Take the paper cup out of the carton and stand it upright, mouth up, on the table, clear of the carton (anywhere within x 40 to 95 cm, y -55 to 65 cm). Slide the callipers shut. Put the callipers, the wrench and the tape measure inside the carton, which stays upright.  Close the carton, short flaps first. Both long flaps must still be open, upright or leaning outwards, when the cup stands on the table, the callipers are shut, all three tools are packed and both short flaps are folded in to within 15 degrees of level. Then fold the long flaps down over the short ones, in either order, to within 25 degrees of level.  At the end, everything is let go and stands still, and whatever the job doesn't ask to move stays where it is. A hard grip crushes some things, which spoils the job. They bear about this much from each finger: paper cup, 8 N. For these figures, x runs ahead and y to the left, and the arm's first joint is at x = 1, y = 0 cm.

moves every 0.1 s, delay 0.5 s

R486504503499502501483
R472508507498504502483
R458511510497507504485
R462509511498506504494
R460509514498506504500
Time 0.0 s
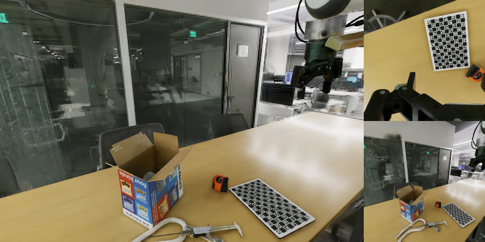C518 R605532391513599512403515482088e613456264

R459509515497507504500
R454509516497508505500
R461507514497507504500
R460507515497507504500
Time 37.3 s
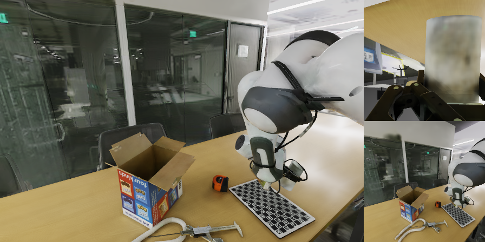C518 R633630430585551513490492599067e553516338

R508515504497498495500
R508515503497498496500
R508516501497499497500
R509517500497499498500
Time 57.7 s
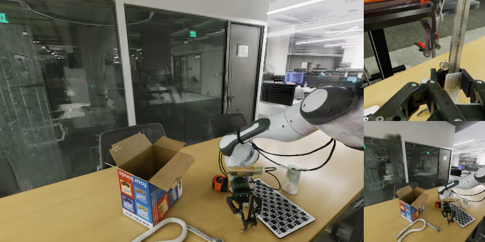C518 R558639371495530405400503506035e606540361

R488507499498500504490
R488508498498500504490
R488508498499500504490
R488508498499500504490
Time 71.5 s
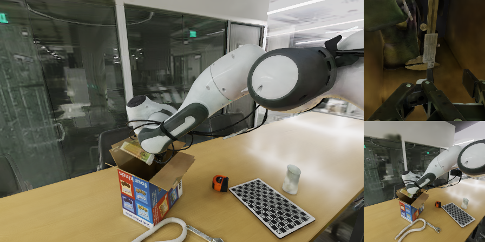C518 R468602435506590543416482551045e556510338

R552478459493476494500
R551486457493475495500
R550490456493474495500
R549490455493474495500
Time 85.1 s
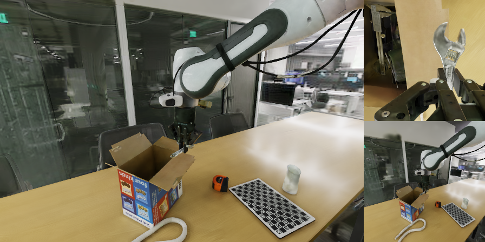C518 R499579402494600505588508452016e594474332

R470502526497480500490
R468503527497478500490
R475502522498482500490
R473503521498482501490
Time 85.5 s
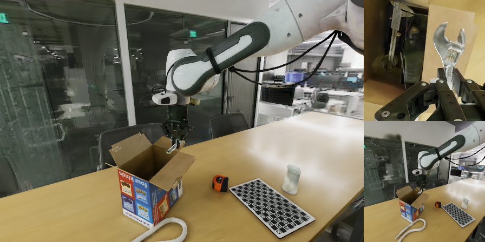C518 R492579411493600505595508471016e590483339

R476504519498482501490
R477503519498482501490
R483501515498486500490
R485501513497488500490
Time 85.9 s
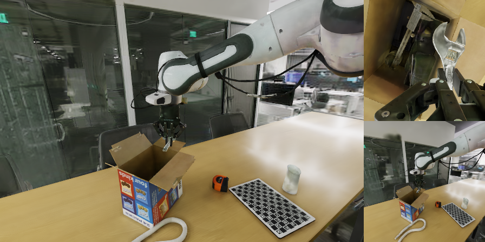C518 R484580417493600503599508490016e584492345

R487501512497489500490
R488500511498490501490
R489500510498491501490
R491500509498491500490
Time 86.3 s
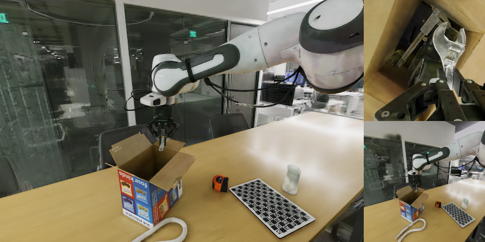C518 R477582422492600503600508505016e577500347

R492500508498491500490
R492500508498492500490
R493500507498493500490
R497499505498495500490
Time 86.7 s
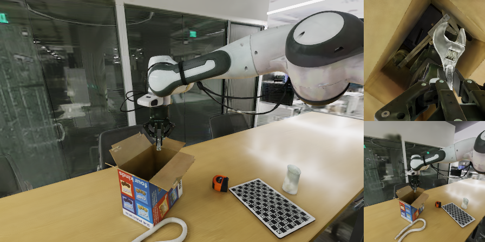C518 R473583424492600502599508514016e572506348

R499499504497496501490
R501498503497497501490
R503498502497497500490
R503497501497498500490
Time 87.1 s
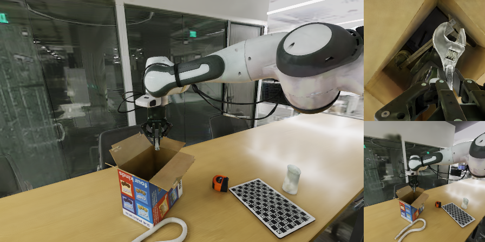C518 R471584426492600502598508520016e568510347

R501498500
R499498498
R498499497
R498500497
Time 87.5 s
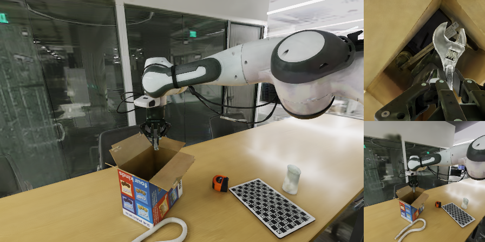C518 R470584427492600501597508522016e566512347

R498500497
R499499497
R500499498
hold
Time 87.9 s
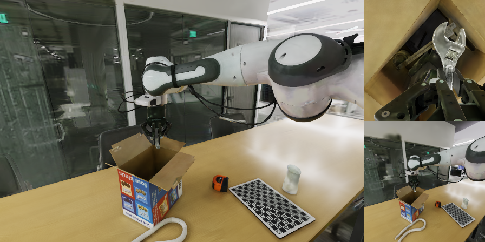C518 R471584428493600501597507523016e565514347

hold
hold
hold
R501515500
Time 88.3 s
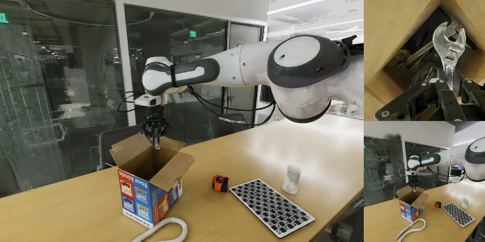C518 R470584427492600499597508523016e565514347

R501530500
R500536501
R499545502
R498549504
R499544505503499500490
R499545506504499500490
R499545507504499500490
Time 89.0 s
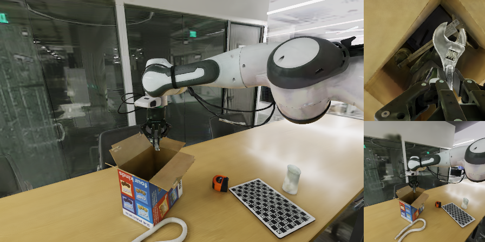C518 R471588426492600497597508523016e565516347

R500540507505499499490
R501538507505499499490
R501534506505499499490
R501529505505499499490
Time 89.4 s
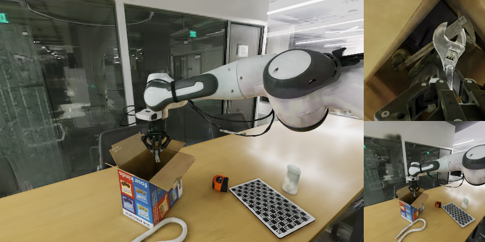C518 R470601425491599495597510523016e565521349

R500521505505499498490
R500518505505498498490e496506499
R500515506505498498490
R499514506505499499490
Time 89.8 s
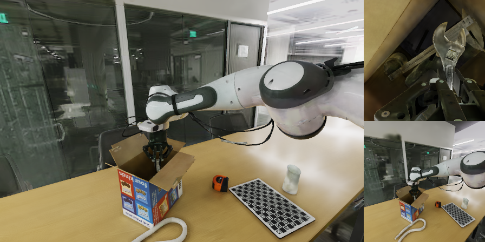C518 R471612425491599495597510522016e564526349

R499514506504499499490
R498512506504499499490
R498512506504499499490
R498512506505499500490
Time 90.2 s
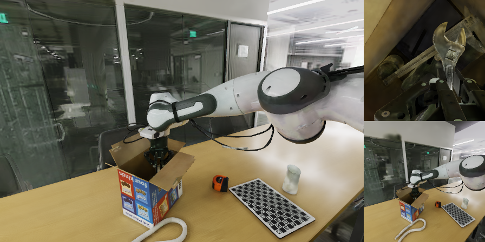C518 R471618425492600495597509523016e564528350

R498512507505499500490
R498511506505499500490
R498510506504499499490
R498510505504499499490
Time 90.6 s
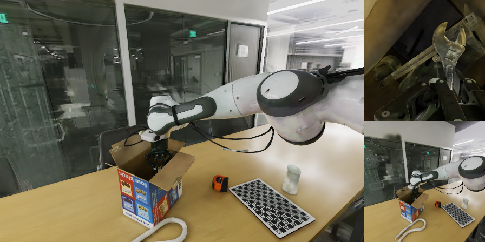C518 R472620425492600494597509523016e564529350

R498509505504499499514
R498509505504499499508
R498508506504499499508
R498507505504499499500
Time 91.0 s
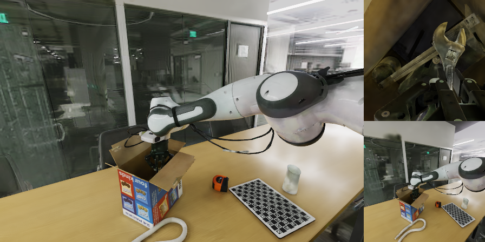C518 R472621425492600495597509522016e564530350

R498504504503499500500
R499501503
R501499502
R502499502
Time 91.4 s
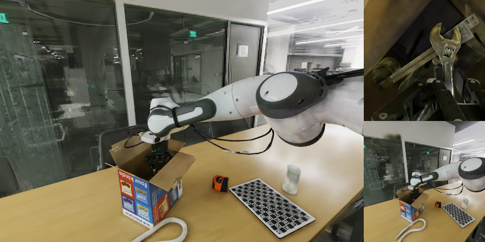C518 R472622425492600495597509523023e564530350

R502499501
hold
hold
hold
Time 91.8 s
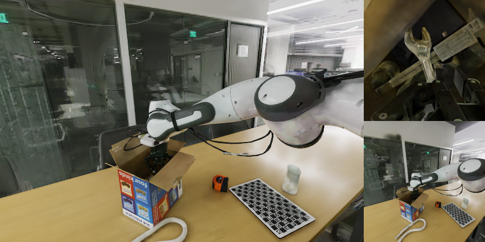C518 R471624426492600498597508524023e563531349

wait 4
R500499498
R500499498
R500499498
R500499498
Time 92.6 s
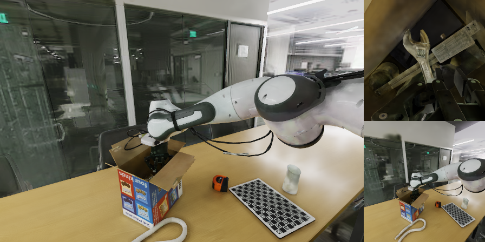C518 R472624427492600498597508524023e563531349

R500499498
R500499498
R500499498
hold
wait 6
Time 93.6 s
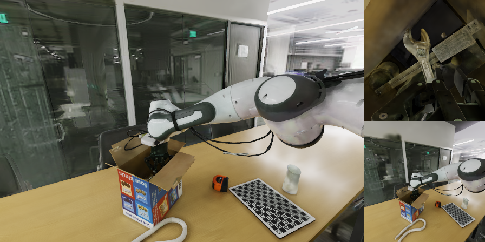C518 R471624426492600498597508524023e564531349

hold
hold
hold
R496488502
R491476505502500501500
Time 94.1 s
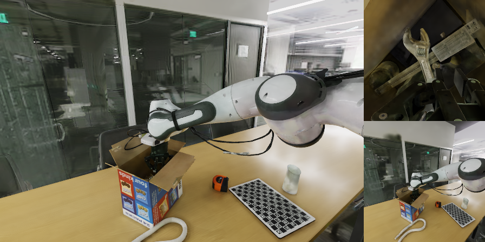C518 R472623426492600498597508524023e564530349

R491454505
R493437504
R498425501
R501420498
R505420496498502498500
R508422495497502499500
R520441498496505499540
R531459501495508498540
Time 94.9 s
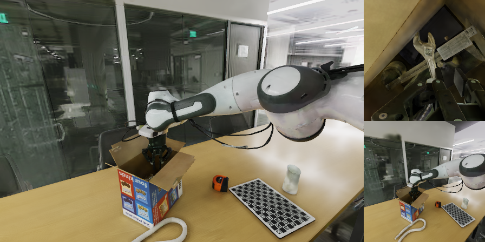C518 R469609428490600501596509525023e564524349

R540475503495510498540
R545493503495511498540
R547503501495512498540
R548508500496512499536
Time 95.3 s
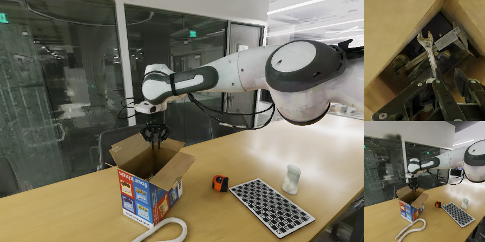C518 R470584429492600503597507525026e566514347

R533507498497509500528
R533506498498509500519e525475498
R533505498498510500511e523475496
R538505501499511499500
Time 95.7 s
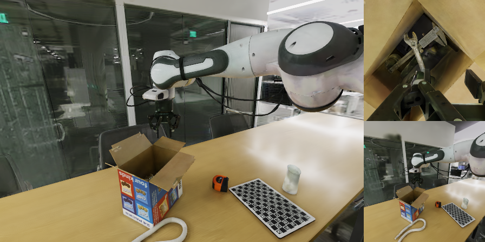C518 R483579432495600501599505516060e573507348

R531502502500510500500
R533503503500510500500
R535504504500510500500
R538505505500511500500
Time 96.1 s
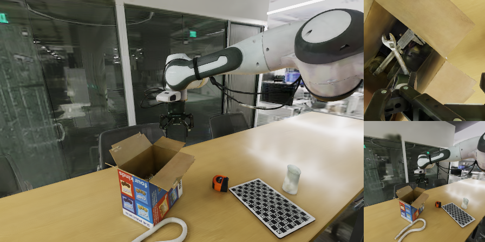C518 R495582434496600499600504508088e582502350

R529502504500509501500
R529505505500509501500
R529508505500509501500
R532512506500510500500
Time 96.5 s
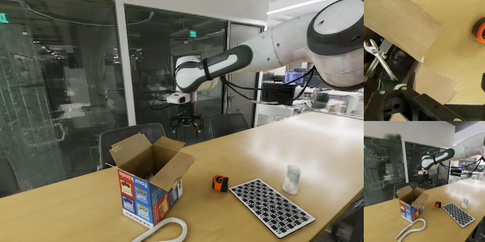C518 R507585436499600500600501499088e588497349

R524509505500508501500
R522513505500507501500
R521517506501506502500
R523522507501507502500
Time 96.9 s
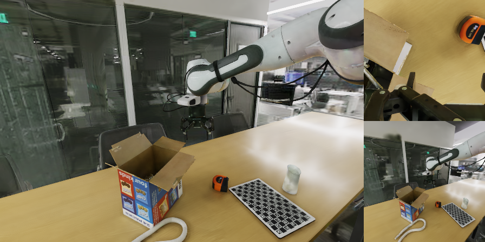C518 R519588438500600499600500491088e594494349

R517517506501505502500
R515521507501504502500
R513525508501503502500
R513532509501503502500
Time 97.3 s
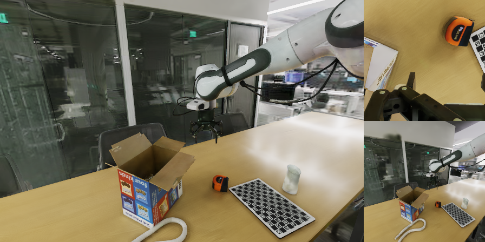C518 R529594439502600499599498485088e599493349

R507527509
R506531510
R506535512
R507538514
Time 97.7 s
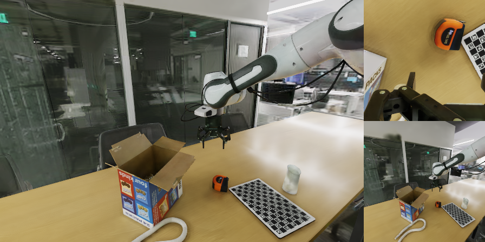C518 R537601440502600499598498481088e602494350

R505532513
R503529513
R501525513502499501500
R500521514503498501500
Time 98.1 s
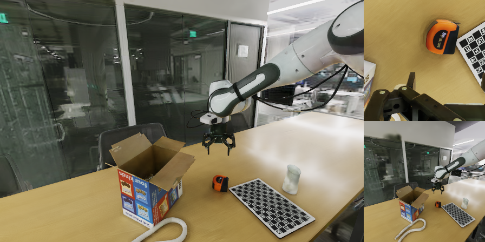C518 R543611440501600498598498479088e604496351

R499519514503498501500
R498516514502498502500
R497514513502499502500
R496512513502499502500
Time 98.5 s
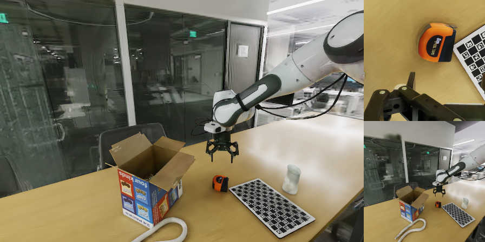C518 R547620440501600497598498478088e605500353

R496511514502498501500
R496510514502498501500
R495510514503498501500
R494508515503498502500
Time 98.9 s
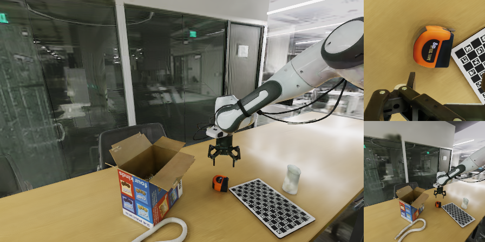C518 R550625441501600498598498478088e606503354

R493506514503498502500
R493504514
R493503513
R492502513
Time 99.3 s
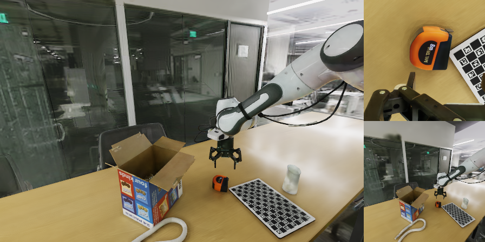C518 R551628441502600498598498478088e607504355

R492502513
R493503511
R493502509
R494502506
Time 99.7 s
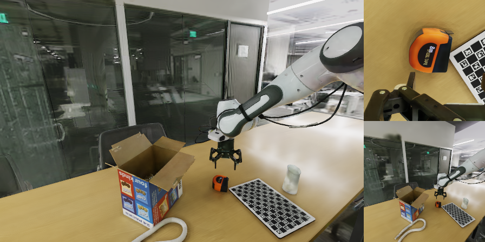C518 R551629441501600498598499478088e607505355

R495501503
R498500501
hold
R502499499
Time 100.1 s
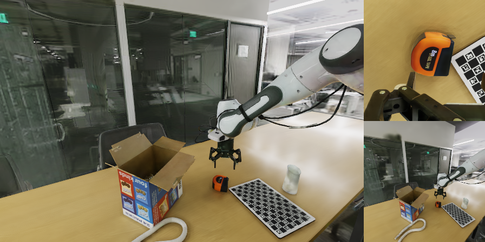C518 R550629443500600500598500480088e607506356

R503499499
R503499498
R503499498
R503499498
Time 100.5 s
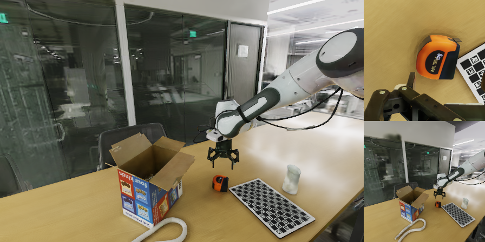C518 R549630445499600501598501480088e606507356

R503499498
R502499498
R502499498
R502499498
R501499498
R501498499
R501498499
R500509499501504507500
R500521499503507514500
R498532498505510521500
R497540496505512525500
R493540494503510521500
R489536495501508516500
R480525499501505510500
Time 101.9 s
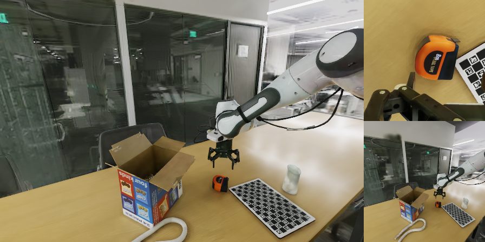C518 R550631445498600502598503479088e608508357

R473516503501503507500
R475512506499502500500
R481512508498502494500
R486513508497503491500
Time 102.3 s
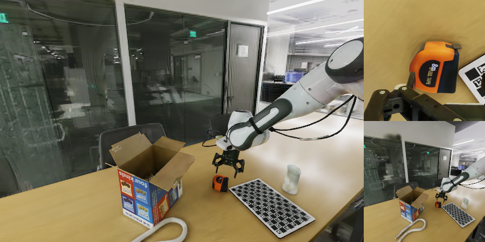C518 R553643444482598506594519471088e615513358

R491514508497503490500
R493514507497503489500
R496515507497503489500
R498516506497503489500
